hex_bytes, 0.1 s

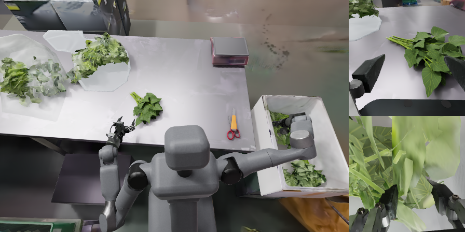R 742 1297 627, -10 90 42, -98 0 -22, 47. L -316 1119 582, 20 30 93, 98 2 -22, 88. Camera 1251, 0 88 47, 100 1 0

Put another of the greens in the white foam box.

8197FF84F80080080089E800800800800800800000
